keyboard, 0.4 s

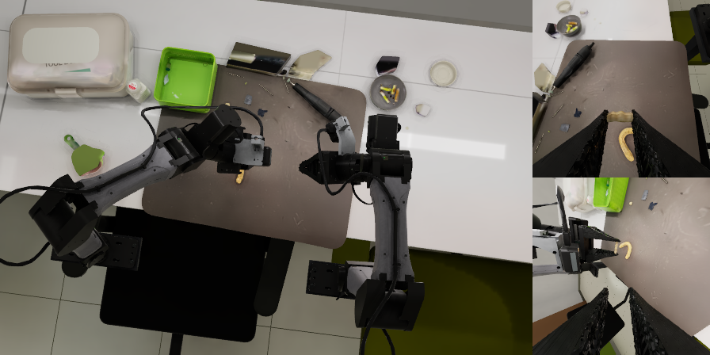R 86 1140 175, -75 65 11, 66 74 12, 29. L -27 1218 216, 66 75 1, -9 9 -99, 33. Camera 1337, 0 99 13, 100 0 0

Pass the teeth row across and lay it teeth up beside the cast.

R> d1 L> d6 f25 s1 k1 q3 j17 x33
